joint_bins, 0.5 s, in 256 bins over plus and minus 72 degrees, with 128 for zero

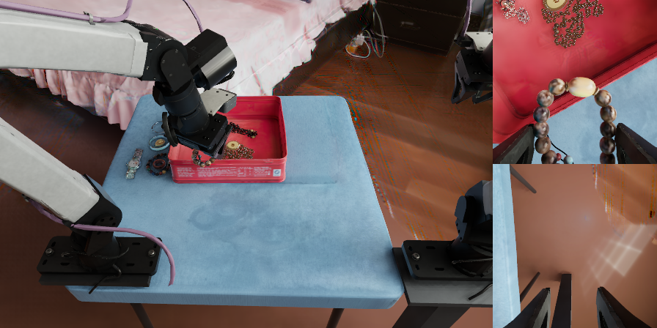R joints -10 67 63 -66 -3 -10, 243 -345 193, 32 0 -95, -1 -100 0, 33. L joints -47 70 46 -48 -7 -17, 187 141 113, 29 -14 -95, -48 -88 -2, 55. Camera -314 47 557, 72 3 -70, 2 -100 -1

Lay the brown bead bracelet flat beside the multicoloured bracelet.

128 128 128 128 128 128 93 183 96 104 120 145 177 154
